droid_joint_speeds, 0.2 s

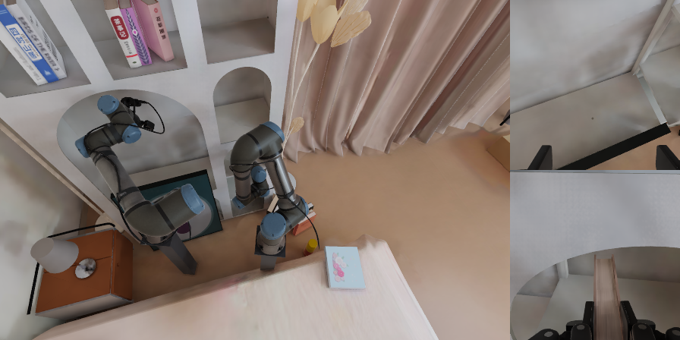R joints -45 -123 -147 63 76 6, 503 -87 914, 80 43 -41, 48 -88 2, 25. L joints -46 -54 -111 -84 73 40, 373 375 1215, 46 1 -89, 2 -100 0, 88. Camera -476 -264 2142, 57 5 -82, 9 -100 0

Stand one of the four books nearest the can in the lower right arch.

[0.42, -0.21, 0.20, 0.07, -0.72, 0.33, 1.00, 0.00, 0.00, 0.00, 0.00, 0.00, 0.00, 0.00]
